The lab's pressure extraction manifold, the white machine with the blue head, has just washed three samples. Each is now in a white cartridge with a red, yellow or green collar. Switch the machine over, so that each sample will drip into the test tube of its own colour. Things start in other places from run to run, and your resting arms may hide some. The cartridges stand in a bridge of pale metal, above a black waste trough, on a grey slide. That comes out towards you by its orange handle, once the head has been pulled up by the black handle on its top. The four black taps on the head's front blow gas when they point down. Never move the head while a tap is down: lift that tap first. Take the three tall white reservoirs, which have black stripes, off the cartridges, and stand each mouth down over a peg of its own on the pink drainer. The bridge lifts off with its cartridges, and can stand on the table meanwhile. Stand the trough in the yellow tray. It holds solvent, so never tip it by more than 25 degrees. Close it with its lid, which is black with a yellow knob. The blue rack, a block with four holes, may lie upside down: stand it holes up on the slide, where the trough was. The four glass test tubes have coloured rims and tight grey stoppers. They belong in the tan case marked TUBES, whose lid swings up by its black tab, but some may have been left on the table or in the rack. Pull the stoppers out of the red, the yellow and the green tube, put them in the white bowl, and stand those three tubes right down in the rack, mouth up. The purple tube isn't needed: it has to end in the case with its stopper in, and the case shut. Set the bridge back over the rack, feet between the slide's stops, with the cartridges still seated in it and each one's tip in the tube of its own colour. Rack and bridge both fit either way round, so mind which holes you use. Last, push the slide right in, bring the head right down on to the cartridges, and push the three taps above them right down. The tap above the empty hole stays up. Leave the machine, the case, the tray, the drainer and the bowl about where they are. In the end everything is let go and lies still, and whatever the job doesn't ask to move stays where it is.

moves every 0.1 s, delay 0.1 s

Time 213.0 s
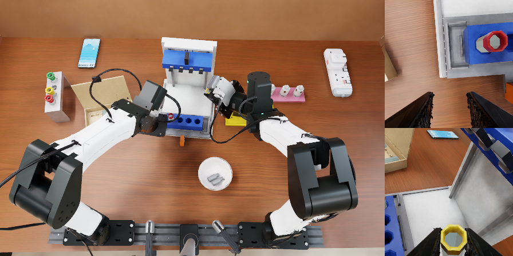C566 R503680361420542542536478591017 L462698346503595532600499495028

R441506475489466509490 L433494512504471500500
R453510479491472508490 L448507507502477500500
R462514483493477508490 L459518507501482501500
R477521485495484506490 L475521505499491501500
R488527487496489504490 L485523502497497501500
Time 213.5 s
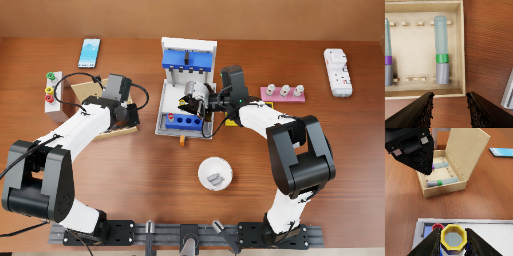C566 R487686354409540513510492599017 L444703351495594533598499520028

R496521495497496502490 L496514499
R499519499496500499490 L502506499
R500516500496501499490 L503502498
R500515500496500499490 L501502499
R499515500496500499490 L501502499
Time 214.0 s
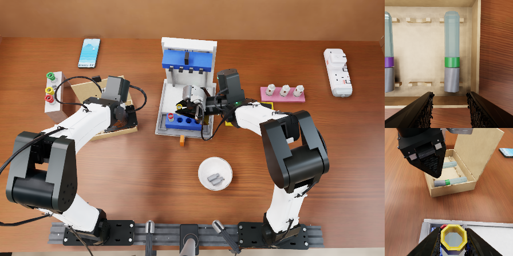C566 R487688354409539512509491599017 L444705351494595532598499521028

R499515500496500499490 L501502499
R499515500496500499490 L501502499
R499515499496500499490 L501502499
R499515499496500499490 L501502498
R499515499496499499490 L500501498
R499515499496499500490
R499514499497499500490
